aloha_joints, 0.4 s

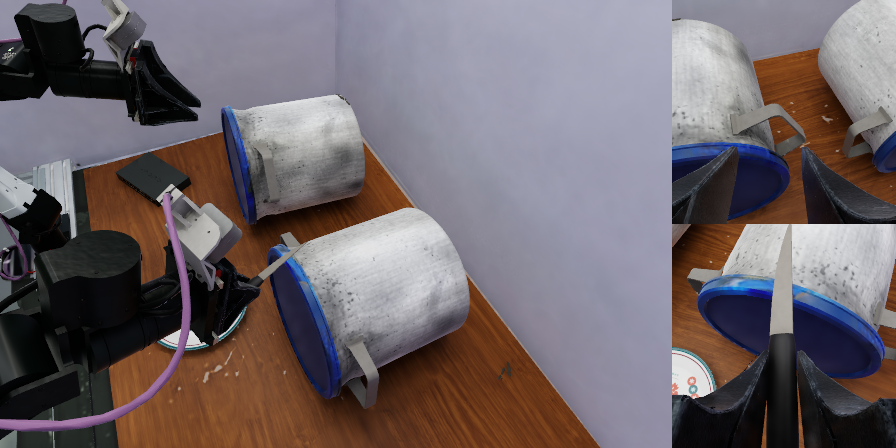R joints 17 65 69 -23 -7 1, 345 -183 319, 87 37 -32, 38 -93 -4, 16. L joints -25 66 70 -13 -6 -1, 358 169 353, 94 -30 -15, -30 -95 2, 37. Camera 319 -508 786, 26 60 -75, 92 -40 0
[-0.430, 1.145, 1.215, -0.231, -0.111, -0.022, 0.43, 0.288, 1.131, 1.204, -0.405, -0.121, 0.009, 0.19]

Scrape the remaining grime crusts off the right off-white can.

[-0.376, 1.146, 1.166, -0.252, -0.059, 0.004, 0.44, 0.520, 0.928, 0.936, -0.255, 0.072, 0.042, 0.00]
